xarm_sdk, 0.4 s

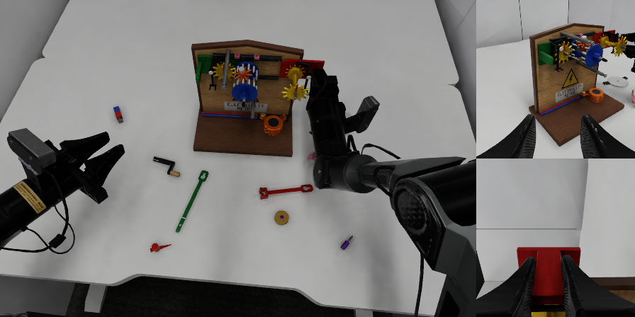R 520 -156 183, 99 12 0, 0 0 -100, 18. L 296 203 220, 82 -54 -17, -55 -84 1, 32. Camera 16 -43 702, 50 5 -87, 10 -99 0
right.set_servo_cartesian([520.0, -156.1, 182.8, -90.1, 0.2, -82.9])
right.set_gripper_position(152)
left.set_servo_cartesian([295.6, 202.6, 220.4, 178.0, -80.2, -31.3])
left.set_gripper_position(275)

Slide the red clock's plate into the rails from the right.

right.set_servo_cartesian([520.1, -145.2, 182.8, -90.1, 0.2, -82.9])
right.set_gripper_position(0)
left.set_servo_cartesian([295.7, 202.6, 220.3, 177.9, -80.2, -31.3])
left.set_gripper_position(284)
